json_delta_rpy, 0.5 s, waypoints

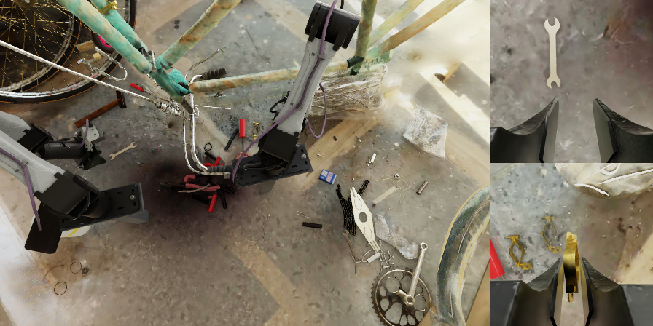R 201 -368 131, 55 -28 -79, -50 -86 -5, 18. L 234 316 106, 18 -56 -81, -94 -33 2, 39. Camera -179 -111 988, 29 -7 -96, -24 -97 0

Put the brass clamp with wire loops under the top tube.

{"right": {"position": {"x": 36.6, "y": 8.6, "z": 10.2}, "rotation": {"roll": -4.5, "pitch": -9.4, "yaw": 30.0}, "grip": 0.00}, "left": {"position": {"x": -0.3, "y": -0.1, "z": -0.2}, "rotation": {"roll": 0.0, "pitch": 0.1, "yaw": 0.0}}}
